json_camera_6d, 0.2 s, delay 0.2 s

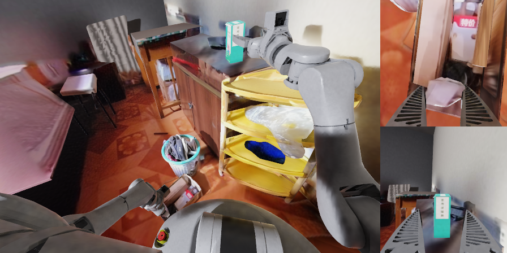R 228 -359 602, -11 -66 74, 98 -18 -1, 103. L -165 493 906, 7 62 78, 78 45 -43, 85. Base. Head 14 41. Camera 992, -12 -76 -64
{"right": {"position": [0.228, -0.359, 0.602], "rotation": [-0.142, -0.728, -0.671, 0.983, -0.181, -0.013], "gripper": 0.103}, "left": {"position": [-0.165, 0.493, 0.906], "rotation": [0.623, -0.638, 0.452, 0.779, 0.453, -0.434], "gripper": 0.085}, "base": [0.000, 0.000, 0.000], "head": [0.251, 0.712]}

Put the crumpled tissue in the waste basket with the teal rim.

{"right": {"position": [0.228, -0.359, 0.601], "rotation": [-0.143, -0.726, -0.673, 0.983, -0.181, -0.014], "gripper": 0.105}, "left": {"position": [-0.170, 0.454, 0.877], "rotation": [0.622, -0.638, 0.454, 0.779, 0.447, -0.440], "gripper": 0.082}, "base": [0.000, 0.000, 0.000], "head": [0.251, 0.712]}
